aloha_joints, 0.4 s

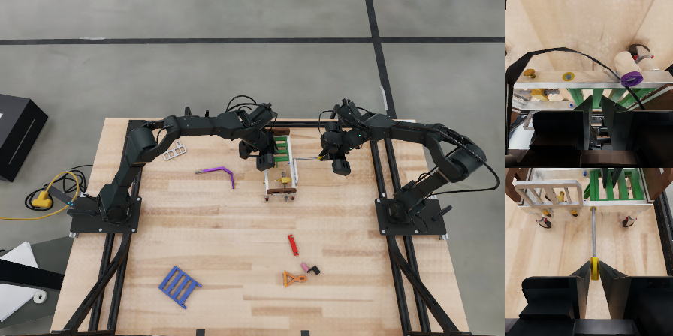R joints -53 87 43 -26 -28 -53, 196 -224 69, -2 54 -84, 100 5 1, 12. L joints 27 129 98 -23 14 -161, 218 -62 72, 4 -61 -79, 100 6 0, 12. Camera -318 14 1017, 44 1 -90, 1 -100 0
[0.469, 2.256, 1.710, -0.405, 0.250, -2.812, 0.15, -0.928, 1.522, 0.748, -0.457, -0.495, -0.919, 0.15]

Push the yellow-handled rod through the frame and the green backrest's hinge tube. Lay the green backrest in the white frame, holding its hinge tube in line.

[0.468, 2.256, 1.710, -0.405, 0.250, -2.812, 0.00, -0.817, 1.591, 0.812, -0.398, -0.458, -0.804, 0.00]
